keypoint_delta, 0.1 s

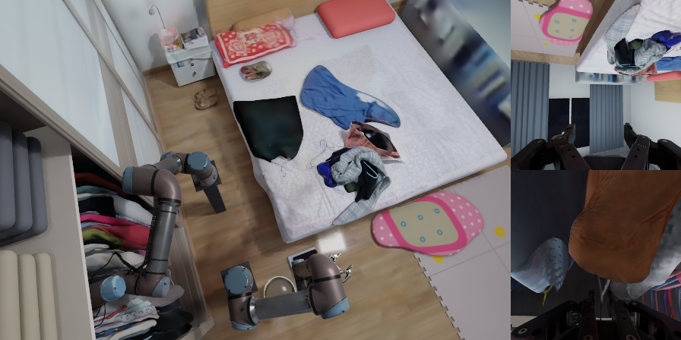R -763 1080 -101, -94 12 -31, 32 0 -95, 21. L 476 1554 126, 76 6 64, -65 0 76, 75. Camera 1977, 0 93 38, 100 0 0

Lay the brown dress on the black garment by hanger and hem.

R492501498499500503503500495 L500500500
